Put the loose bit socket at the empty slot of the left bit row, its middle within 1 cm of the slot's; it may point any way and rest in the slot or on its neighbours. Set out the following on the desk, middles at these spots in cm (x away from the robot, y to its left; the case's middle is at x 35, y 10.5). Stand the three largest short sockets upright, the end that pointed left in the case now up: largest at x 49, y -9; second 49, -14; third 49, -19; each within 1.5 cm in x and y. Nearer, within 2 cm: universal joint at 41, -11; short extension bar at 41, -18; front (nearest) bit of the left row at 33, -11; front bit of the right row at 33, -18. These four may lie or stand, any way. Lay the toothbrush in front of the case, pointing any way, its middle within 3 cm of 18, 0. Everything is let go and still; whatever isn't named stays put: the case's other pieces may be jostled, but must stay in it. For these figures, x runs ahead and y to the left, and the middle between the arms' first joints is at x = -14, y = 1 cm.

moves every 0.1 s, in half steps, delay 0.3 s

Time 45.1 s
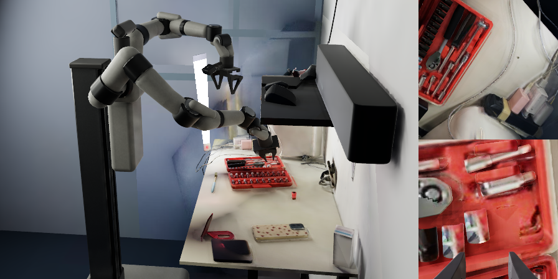C520 R565696714525589537597475494025e483624648 L519628731498600501438498579089e451569790

R498504500
hold
hold
R500506502
R502510504
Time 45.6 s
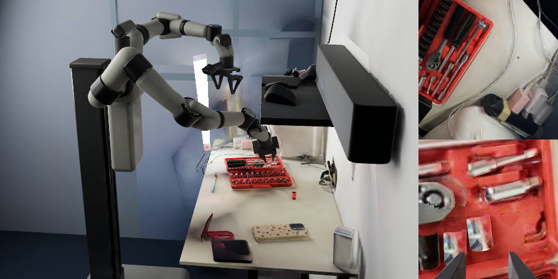C520 R565698715525590537597475495025e483625650 L519628731498600501438498579089e451569790

R503514506
R500510504
R502506504
R504508504
R504512504
R502510504
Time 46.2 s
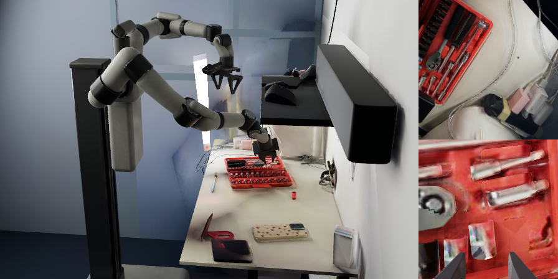C520 R565700716524590537597476495025e483625651 L519628731498600501438498579089e451569790

R502508504
R504508504
R502508504
R502508504
R504510504
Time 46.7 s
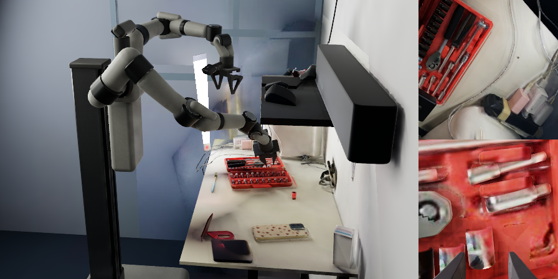C520 R566702717524590537597476495025e484626654 L519628731498600501438498579089e451569790

R504512504
R502512504
R502510504
R504508504
R502504502
